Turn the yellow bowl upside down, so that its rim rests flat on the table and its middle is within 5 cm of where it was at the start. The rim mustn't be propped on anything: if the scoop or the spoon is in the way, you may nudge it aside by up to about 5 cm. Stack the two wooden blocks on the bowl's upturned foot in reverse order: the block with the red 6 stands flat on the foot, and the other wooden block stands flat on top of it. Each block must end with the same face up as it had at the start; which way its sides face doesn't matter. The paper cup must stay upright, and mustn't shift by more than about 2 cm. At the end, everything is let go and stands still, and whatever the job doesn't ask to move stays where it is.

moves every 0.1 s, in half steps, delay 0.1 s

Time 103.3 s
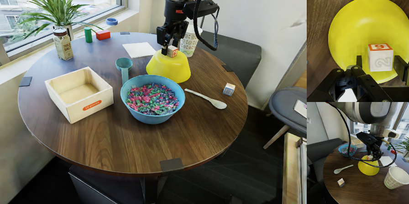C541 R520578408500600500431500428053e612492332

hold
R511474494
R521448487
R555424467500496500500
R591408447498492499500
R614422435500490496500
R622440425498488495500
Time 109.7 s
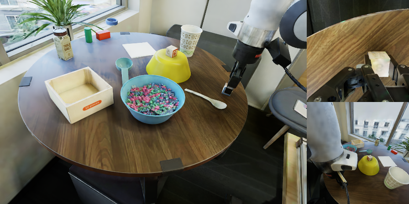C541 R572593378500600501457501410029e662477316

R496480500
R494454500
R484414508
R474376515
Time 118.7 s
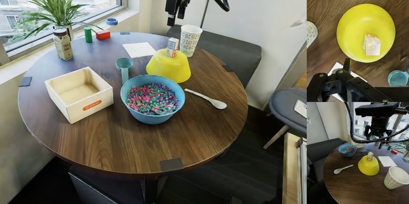C541 R521553406501600500456501410084e615490332

hold
hold
hold
hold
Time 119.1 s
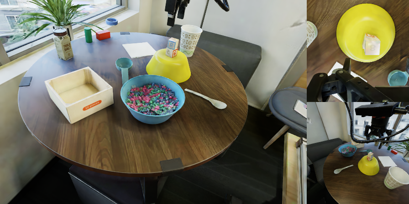C541 R521553406501600500456501410084e615490332

hold
hold
hold
hold
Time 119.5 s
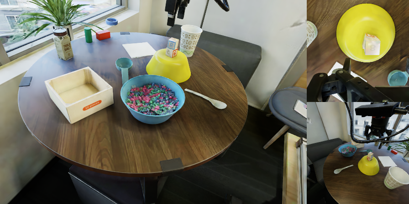C541 R521553406501600500456501410084e615490332

hold
hold
hold
hold
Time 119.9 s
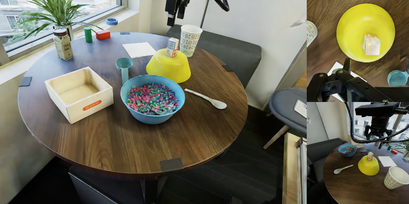C541 R521553406501600500457501410084e615490332

done
